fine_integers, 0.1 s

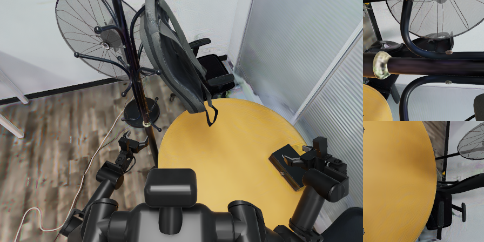R 360 -535 385, 69 42 -59, 49 -87 -5, 107. L 537 224 253, 95 -31 -9, -31 -95 0, 107. Camera -102 -49 1334, 55 3 -83, 2 -100 -2
35996,-53511,38452,-25098,-6250,-12516,10660,53668,22425,25273,21470,-3385,19593,10660

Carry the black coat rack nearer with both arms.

37251,-52588,38938,-24966,-6773,-12813,10660,53668,22425,25273,21469,-3381,19575,10660
